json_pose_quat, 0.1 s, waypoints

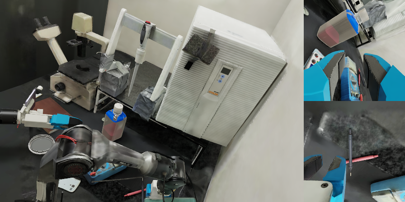R 296 -513 64, 36 2 -93, -43 89 -14, 27. L 348 -104 132, 66 -74 -12, -28 -39 88, 33. Camera -220 -494 806, 81 19 -56, 39 -88 28
{"right": {"position": [0.296, -0.513, 0.064], "rotation": [0.179, -0.231, 0.956, -0.032], "gripper": 0.027}, "left": {"position": [0.348, -0.104, 0.132], "rotation": [0.547, 0.743, 0.091, 0.375], "gripper": 0.033}}

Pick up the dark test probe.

{"right": {"rotation": [0.176, -0.232, 0.956, -0.031], "gripper": 0.026}, "left": {"position": [0.350, -0.101, 0.141], "rotation": [0.549, 0.737, 0.100, 0.381], "gripper": 0.034}}
